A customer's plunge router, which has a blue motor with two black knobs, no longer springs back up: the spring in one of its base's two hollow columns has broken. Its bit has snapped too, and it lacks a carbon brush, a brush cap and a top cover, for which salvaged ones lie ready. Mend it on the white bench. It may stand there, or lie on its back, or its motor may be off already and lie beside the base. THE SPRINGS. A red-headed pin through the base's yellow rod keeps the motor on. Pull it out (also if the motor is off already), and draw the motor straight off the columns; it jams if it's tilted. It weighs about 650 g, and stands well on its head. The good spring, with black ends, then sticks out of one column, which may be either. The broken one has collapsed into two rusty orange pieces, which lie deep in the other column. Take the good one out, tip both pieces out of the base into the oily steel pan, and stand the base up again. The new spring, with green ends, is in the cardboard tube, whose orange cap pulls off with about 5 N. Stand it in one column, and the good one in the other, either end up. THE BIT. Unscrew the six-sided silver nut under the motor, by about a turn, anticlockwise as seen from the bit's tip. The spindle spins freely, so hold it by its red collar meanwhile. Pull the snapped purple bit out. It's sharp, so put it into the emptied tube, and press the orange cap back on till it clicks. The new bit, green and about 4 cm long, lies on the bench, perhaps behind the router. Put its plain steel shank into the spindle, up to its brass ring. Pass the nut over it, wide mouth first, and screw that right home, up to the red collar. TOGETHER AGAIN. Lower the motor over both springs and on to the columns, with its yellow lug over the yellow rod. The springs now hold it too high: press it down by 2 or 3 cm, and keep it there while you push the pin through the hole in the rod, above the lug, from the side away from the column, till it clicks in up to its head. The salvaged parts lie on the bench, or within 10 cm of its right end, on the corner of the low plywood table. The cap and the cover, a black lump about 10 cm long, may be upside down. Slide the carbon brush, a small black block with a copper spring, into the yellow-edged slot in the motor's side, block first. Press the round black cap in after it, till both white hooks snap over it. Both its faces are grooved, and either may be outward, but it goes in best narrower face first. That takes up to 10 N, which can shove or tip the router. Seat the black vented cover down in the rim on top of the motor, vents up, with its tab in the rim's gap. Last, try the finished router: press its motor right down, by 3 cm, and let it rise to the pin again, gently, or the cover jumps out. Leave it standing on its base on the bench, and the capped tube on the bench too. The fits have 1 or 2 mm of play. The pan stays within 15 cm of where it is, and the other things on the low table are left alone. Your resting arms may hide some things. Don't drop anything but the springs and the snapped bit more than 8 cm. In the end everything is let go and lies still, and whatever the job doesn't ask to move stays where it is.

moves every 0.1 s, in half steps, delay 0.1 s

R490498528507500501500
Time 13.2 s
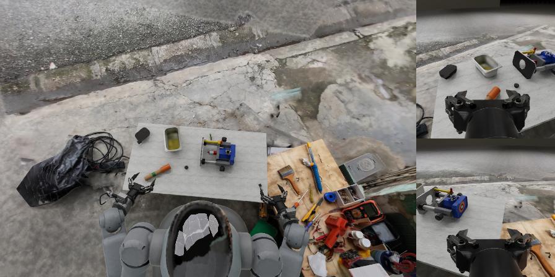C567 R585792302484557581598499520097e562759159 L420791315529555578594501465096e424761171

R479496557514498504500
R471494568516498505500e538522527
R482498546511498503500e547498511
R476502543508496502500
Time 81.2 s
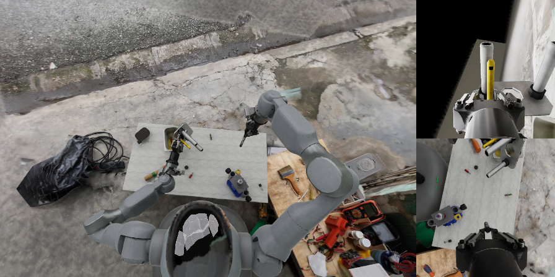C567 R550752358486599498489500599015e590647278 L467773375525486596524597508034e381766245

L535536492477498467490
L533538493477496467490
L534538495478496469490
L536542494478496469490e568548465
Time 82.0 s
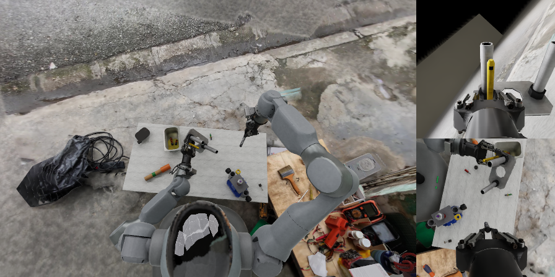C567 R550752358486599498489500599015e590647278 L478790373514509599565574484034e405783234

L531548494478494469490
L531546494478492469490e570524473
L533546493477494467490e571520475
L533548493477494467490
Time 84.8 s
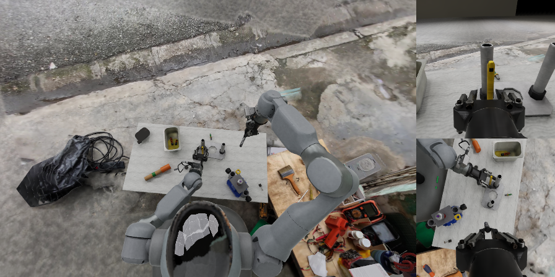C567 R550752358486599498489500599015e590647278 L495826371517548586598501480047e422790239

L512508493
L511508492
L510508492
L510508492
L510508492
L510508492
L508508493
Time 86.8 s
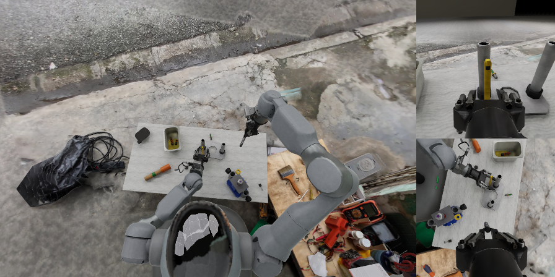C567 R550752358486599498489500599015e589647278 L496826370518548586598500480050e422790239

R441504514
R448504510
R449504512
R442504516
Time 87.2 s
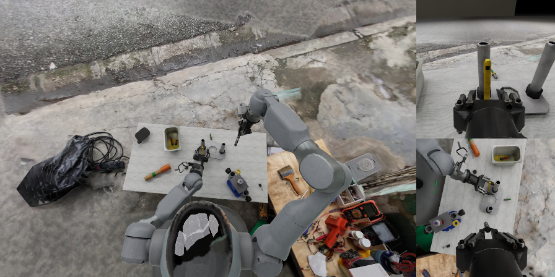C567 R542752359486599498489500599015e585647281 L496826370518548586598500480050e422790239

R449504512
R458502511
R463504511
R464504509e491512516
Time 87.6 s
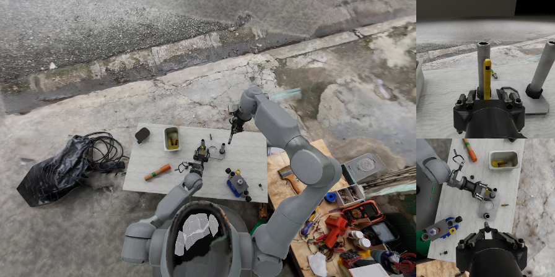C567 R533752362486599498489500599015e580648285 L496826370518548586598500480050e422790239

R472502506e498514513
R475502505
R481502503
R489508501
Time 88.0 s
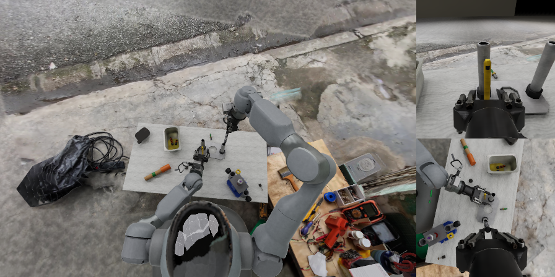C567 R527753363486599499489500599015e578650288 L496826370518548586598500480050e422790239

R496512500
R497514499
R499514498e515514506
R499514498e515514506
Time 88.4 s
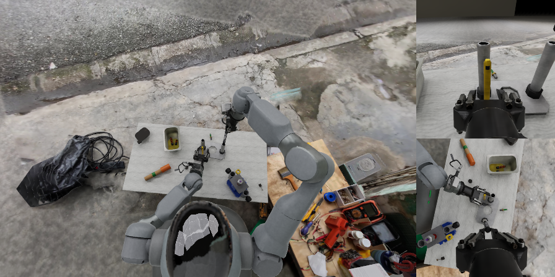C567 R527755364486599499489500599015e578651289 L496826370518548586598500480050e422790239

R498508496
hold
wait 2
R499510498 L493486474
R499518498 L488472449
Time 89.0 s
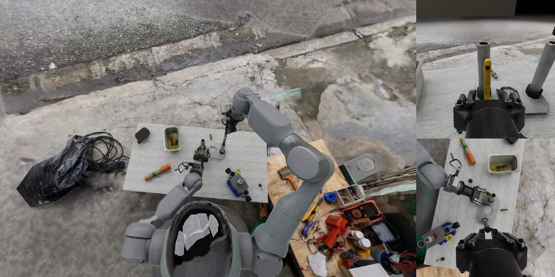C567 R526756363486599499489500599015e579652289 L496826369518548586598500480050e422789238

R500520496 L489466451
R501522497 L498460451504504498500e454486482
R502526499 L503460443504510498500e441480484
R504524498 L504466450502510499500
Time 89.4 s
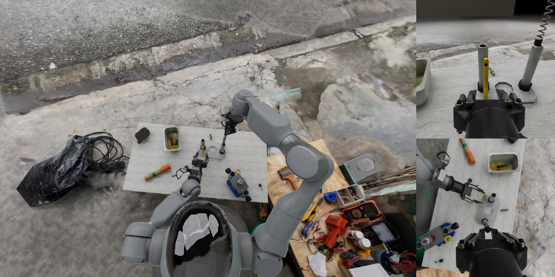C567 R526760363486599499489500599015e580654290 L495821359520548585597500478050e415787232

R502542499e514524513 L524468453503518496500
R500560500e513534520 L538470449504530495500
R498550496 L525478463505522497500e445474507
R499546498 L525476463505522497500
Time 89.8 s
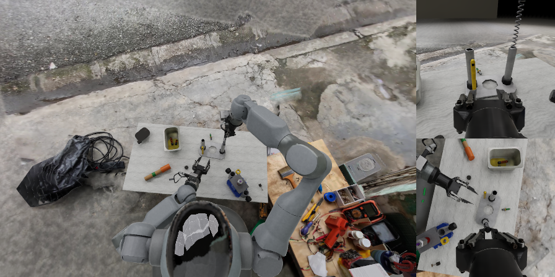C567 R526769363486599499489500599015e581659293 L500816349533546582593498464050e405783230

R500560500 L538472452504530495500
R501554497 L525478466504522498500
R501552497 L527478462504522498500
R500562500 L538474449504530495500
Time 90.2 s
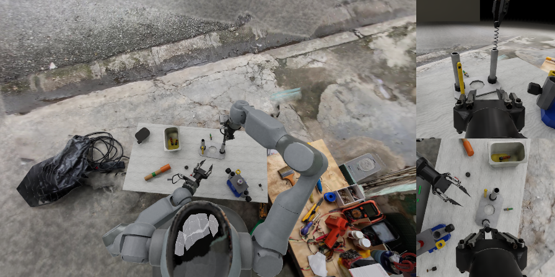C567 R526779363486599499489500599015e581663296 L506813340548544576585497448050e396778232

R501552497497500499490 L525476466505522497500
R501520497497500499521 L525476466505522497500
R498502501499500498521 L538472452504530495500
R500502500499500498517 L525480466504522498500
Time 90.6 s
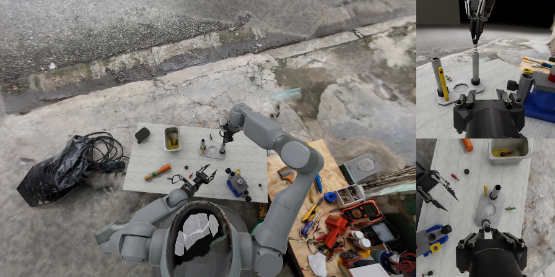C567 R526786363486599498489500599022e581667299 L513809331563541566574496433050e389773234

R499502498500500500506e508510502 L527478467505522497500
Re510510501 L539474454506530494500
L526480465505522497500
L527480467505520497500
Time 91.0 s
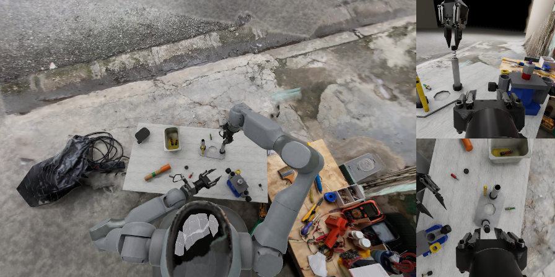C567 R526786364487599499489500599034e582668299 L519805323575537554560496420050e384769238

L541476455506528494500
L528482469505522497500
L527488474507520496500
L533490468506522494500
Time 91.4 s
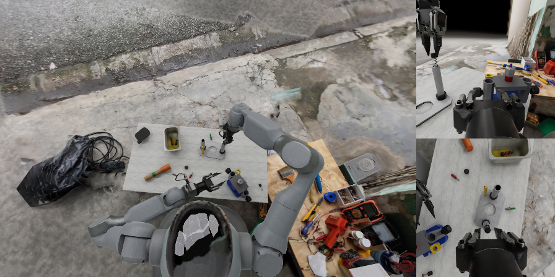C567 R526786363486599498489500599034e582668299 L526801315584533542546497411050e383768241

L531492469504520495500
L517494486505512497500
L515496490505510497500
L518496488504510498500e511510503
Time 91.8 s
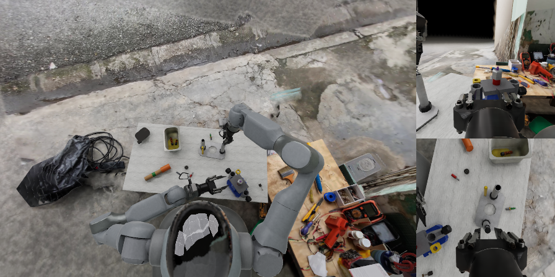C567 R526786363486599498489500599034e582668299 L532800310590529532534498406050e384768244

L518494488504510498500e513510502
L514494492504508498500
L511498494504506498500
L511498494504506498500
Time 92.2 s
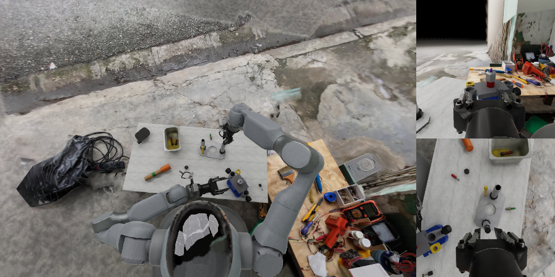C567 R526786363486599498489500599034e582668299 L535799307593527527528499404050e385769245

L509498495
L507496496502504499500
L510496492504506498500
L507498496
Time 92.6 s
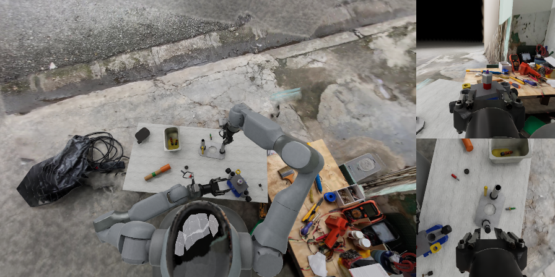C567 R526786363486599498489500599034e582668299 L537798305594526523524500403050e386770246

hold
hold
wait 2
R504472491499504498500 L518502508
R508442482499508498500 L538508511
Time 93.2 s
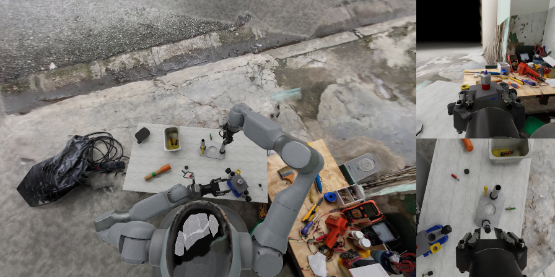C567 R526786362487599498490501599034e582667298 L538798305594525523523501403050e387771247

R505452493502506499500 L527506508
R512484473499516498500 L522510506
R520504446495530496500 L525510509
R526502435497534495505 L533510507
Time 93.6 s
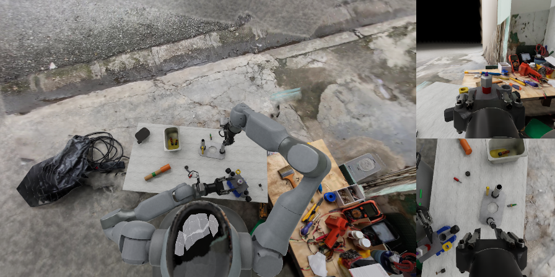C567 R528780357488599498501502600034e585662294 L544799307594525523523501403050e392775249

R527502433497532495505e516458462 L530512509
R524500432497532495506e496442459 L517508507
R534504433498532492500 L505504504
R532508430496532493500 L499502503500500500460
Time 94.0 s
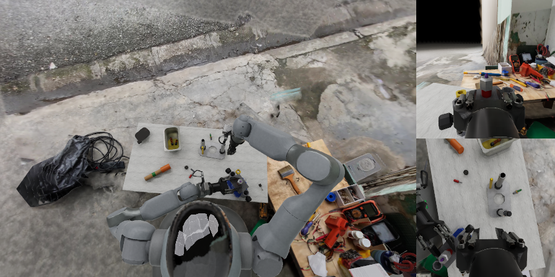C567 R533779344490600499527504596039e587654286 L549801308594525523523501403050e397777251

R532506430497534490500e452430458 L500502500500500500460
R536506432499534489500e450434459 L500500500500500500462
R538508431497532490500 L498500501500500500475
R535508431498532492506 L498500501498500501475
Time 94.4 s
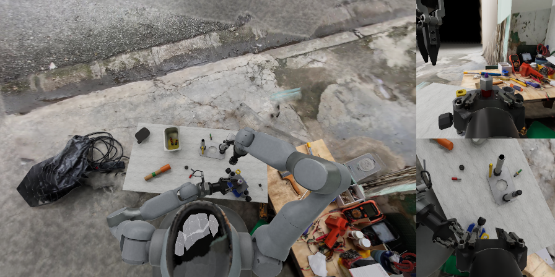C567 R538780330494600499551504586041e581642278 L549801308594525522523501403026e397777251

R531504433499532494506e469458460 L498500501498500501475
R529502436499530494506e454454461
R531504449500526491500
R525504459499520494500
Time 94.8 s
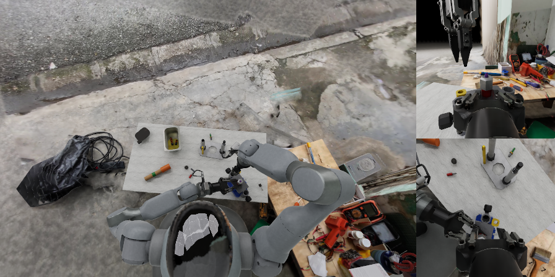C567 R543781317497600498570503572047e576635271 L549801308594525522523501403026e397777251

R514502479501510497500e467482486
R510500485501508497500e464482488
R514500481500510496500
R513500482500510496500
